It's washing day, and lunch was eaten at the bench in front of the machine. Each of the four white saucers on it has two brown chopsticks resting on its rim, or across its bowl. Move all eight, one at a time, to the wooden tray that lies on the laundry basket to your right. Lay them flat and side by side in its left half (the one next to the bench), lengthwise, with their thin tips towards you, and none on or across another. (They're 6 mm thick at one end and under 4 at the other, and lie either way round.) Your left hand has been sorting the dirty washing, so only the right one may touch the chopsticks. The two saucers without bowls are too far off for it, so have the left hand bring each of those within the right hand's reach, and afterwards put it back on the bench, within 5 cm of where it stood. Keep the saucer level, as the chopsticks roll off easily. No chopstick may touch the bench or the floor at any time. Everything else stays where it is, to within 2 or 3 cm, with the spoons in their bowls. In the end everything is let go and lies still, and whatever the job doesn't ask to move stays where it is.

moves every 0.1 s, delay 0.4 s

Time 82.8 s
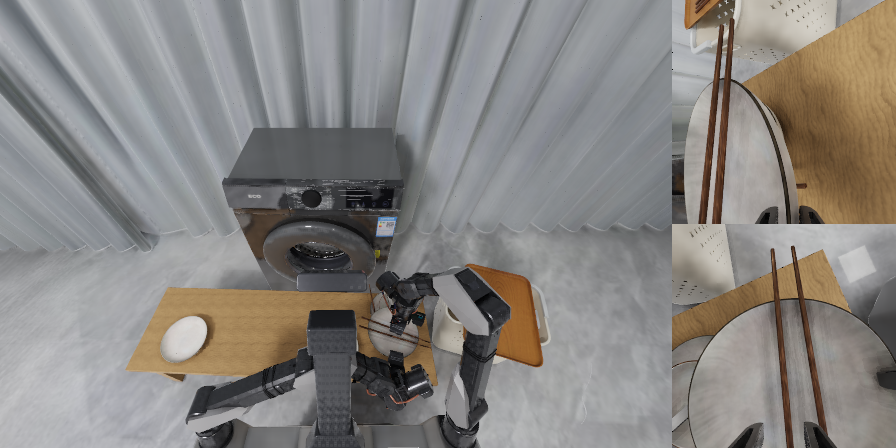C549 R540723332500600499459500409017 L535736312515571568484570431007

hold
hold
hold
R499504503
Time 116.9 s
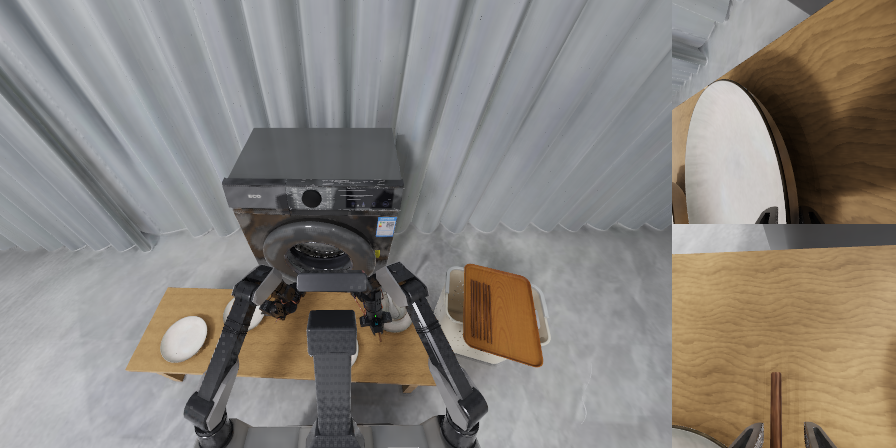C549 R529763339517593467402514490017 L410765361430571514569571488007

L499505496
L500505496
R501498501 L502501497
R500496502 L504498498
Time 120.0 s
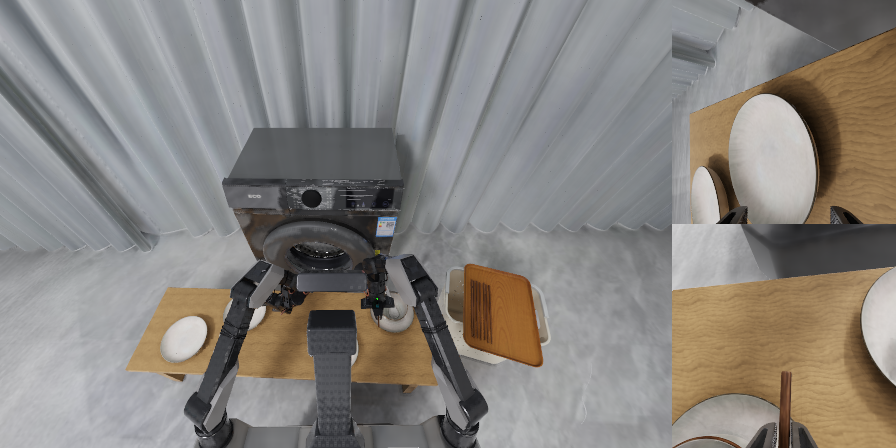C549 R531744346507594466401511510003 L420746359431571513570570488040

R534500500498523499498
R534501501499523498498
R534501500499524498498
R534500500498524499498
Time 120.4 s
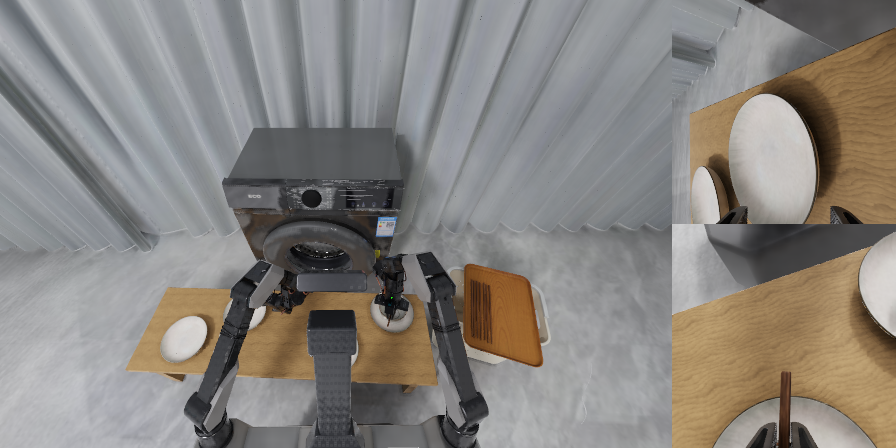C549 R542743346496594465408510538003 L420746359431571513570570488040

R534500500498523499498
R534501500499523499498
R533501499499524499498
R533501499498524499498
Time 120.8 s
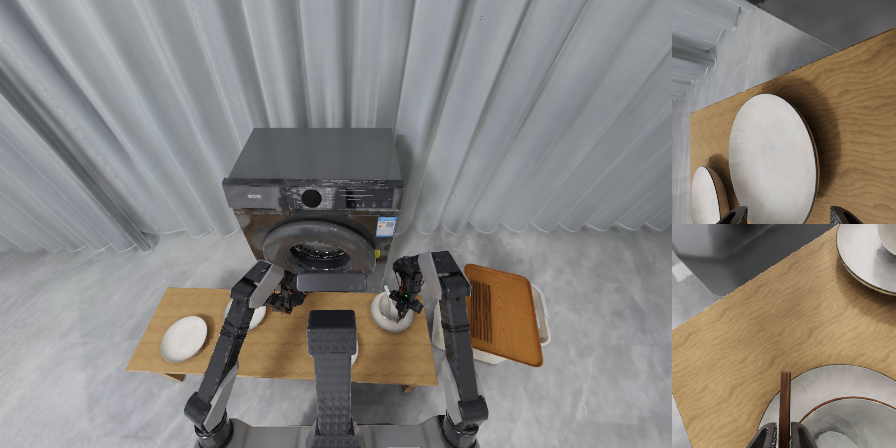C549 R553742347485594468423509564003 L420746359431571513570570488040

R533501500498523500498
R533502500499524500498
R533502499499524499498
R533501498498523499498
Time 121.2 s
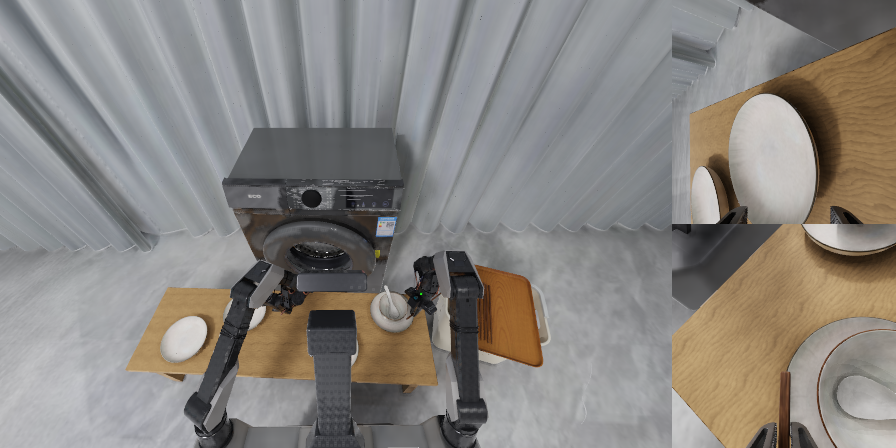C549 R564742349476594475445508583003 L420746359431571513570570488040

R532501499498524500498
R532502499498524500498
R532503499498524500498
R532503499498524500498
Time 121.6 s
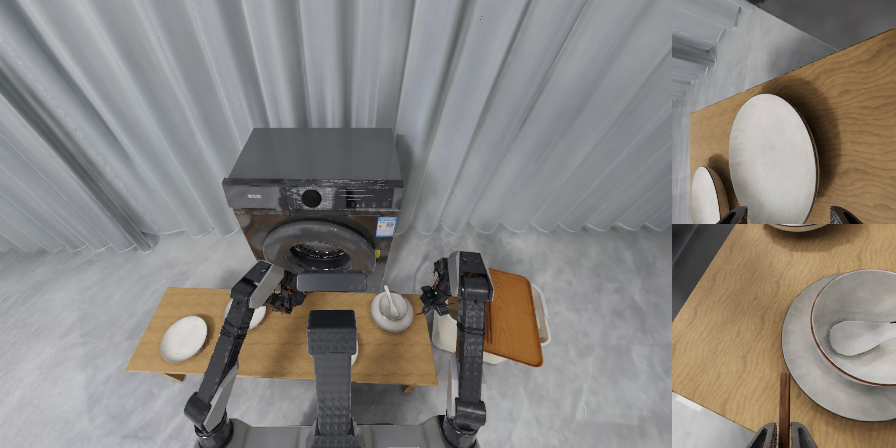C549 R575742351469594484472507596003 L420746359431571513570570488040

R532504499498523500498
R531504500498523500498
R531504502498524500498
R531504503498524500498
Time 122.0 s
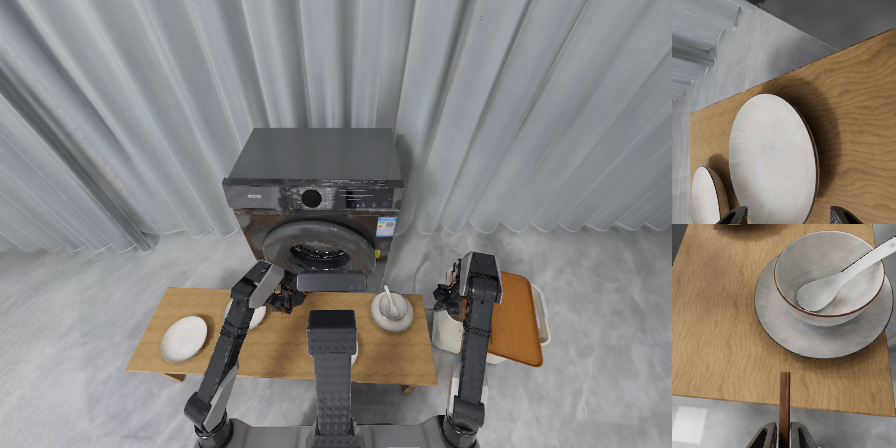C549 R586742353466594496502505600003 L420746359431571513570570488040

R531504503499523500498
R531504503499523500498
R531504502498524500498
R531503503499523500498
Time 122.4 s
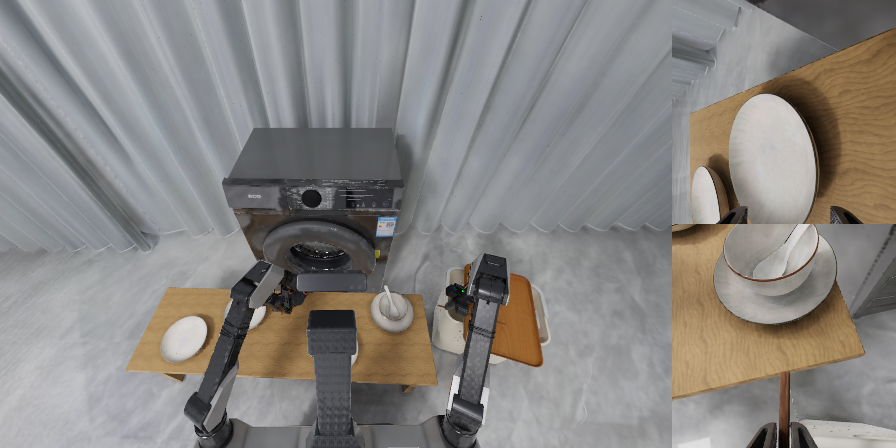C549 R596742356466594506531505595003 L420746359431571513570570488040

R531503503499523500498
R531504503499523500498
R531505503499523501498
R530506504499523501498
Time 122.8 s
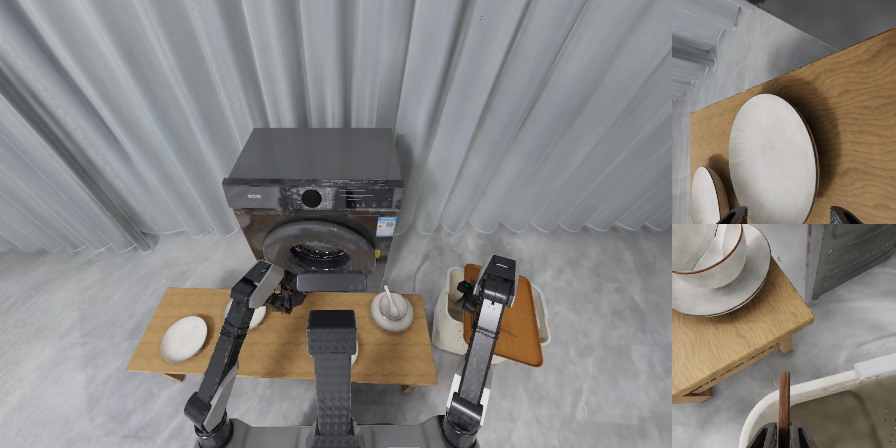C549 R607742359470594517558504582003 L420746359431571513570570488040

R530506505499523500498
R529507506499523500498
R529508506499523500498
R529509506498523500498
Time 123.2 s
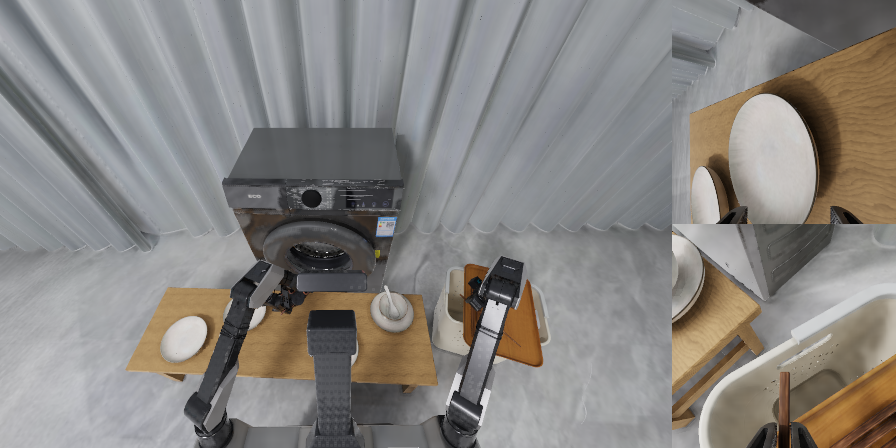C549 R618742363477594526579503561003 L420746359431571513570570488040

R529509506498523501498
R530508506499522500498
R530509505499522500498
R529509505498523500498
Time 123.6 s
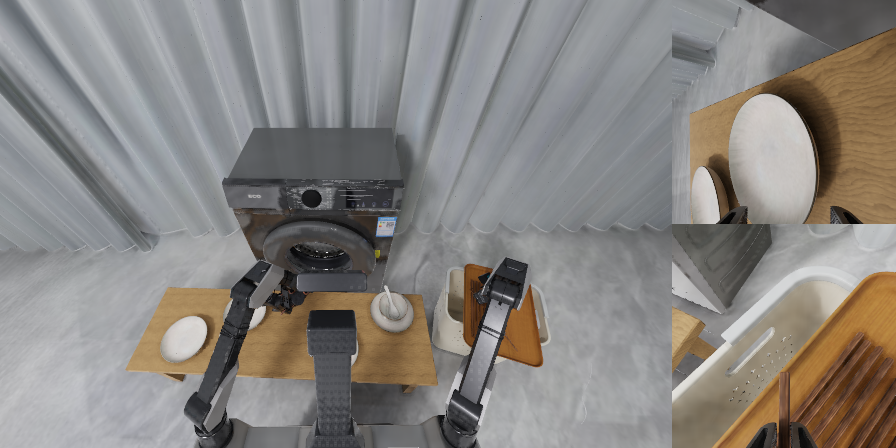C549 R628743368486594532594502535003 L420746359431571513570570488040

R529509506498523500498
R528509505499522500498
R525510503499520501498
R518510499498515501498
